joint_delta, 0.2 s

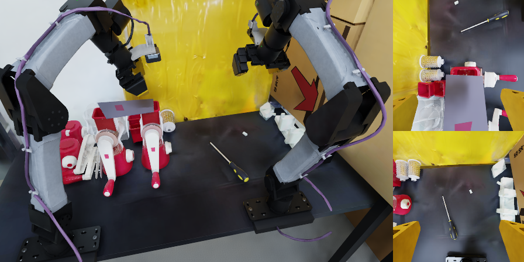R joints 8 71 100 -85 3 6, 254 -285 347, 55 2 -84, 1 -100 -2, 93. L joints -33 109 131 -88 20 52, 308 46 316, 14 -49 -86, -99 -5 -13, 92. Camera -371 20 665, 76 -16 -63, -20 -98 1

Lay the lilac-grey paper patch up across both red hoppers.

R500500500500500500501 L503505518482504506501
